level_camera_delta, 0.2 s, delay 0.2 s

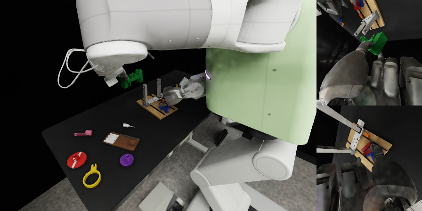R 46 477 741, -31 50 81, 93 -1 36, 55, tips -53 -65 200, -50 -131 201, -24 -79 96, -4 -83 91, 16 -88 80. L -183 324 707, 31 86 40, -80 0 61, 30, tips -44 75 197, -44 115 197, -25 76 99, -5 79 94, 14 82 85. Camera 564, 0 57 82, 100 0 0

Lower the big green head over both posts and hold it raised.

R500500500500500500503t500500500i500500500 L600509575500521499470t500499500i500500500r500500500
